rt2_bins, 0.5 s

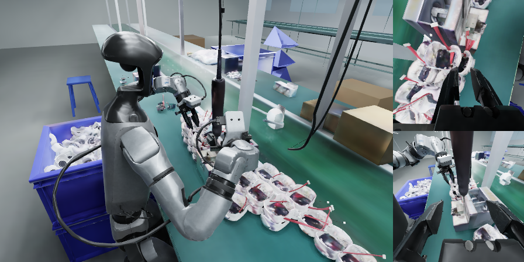R 253 -58 230, 21 95 -24, 97 -23 -5, 80. L 247 156 158, 22 -52 -83, -97 -24 -10, 22. Camera -50 -572 583, 34 80 -50, 92 -39 0

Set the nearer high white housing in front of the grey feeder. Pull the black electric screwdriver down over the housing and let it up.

0 131 136 127 130 127 133 0 129 126 127 131 130 123 186
